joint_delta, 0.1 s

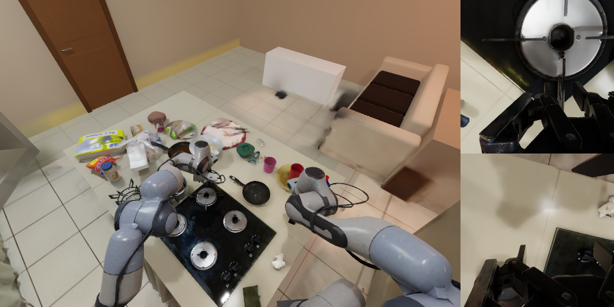R joints 29 -27 -31 -151 -16 127 -49, 391 -344 207, 0 0 -100, -87 50 0, 88. L joints -9 50 -14 -74 12 122 -23, 703 96 64, -2 0 -100, 2 100 0, 35. Camera -42 -4 1139, 68 -4 -73, -6 -100 0

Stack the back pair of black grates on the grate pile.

R500500500500500500500499 L500508504486506531497501
